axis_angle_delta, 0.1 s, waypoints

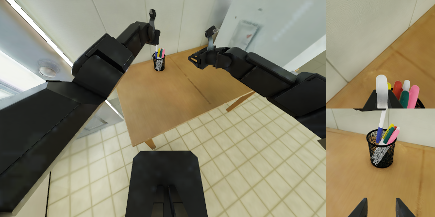R 672 -124 200, 68 63 -38, 68 -73 0, 26. L 879 65 182, 76 -30 -58, -36 -93 0, 9. Base. Camera 220 25 470, 50 -1 -87, -1 -100 0

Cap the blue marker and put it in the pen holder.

right position: 0.0 0.0 0.1; rotation: 0.24 -0.90 -0.37 0.5; gripper: 2.6
left position: -0.2 0.2 -2.4; rotation: 0.17 0.89 0.43 1.0; gripper: 0.2
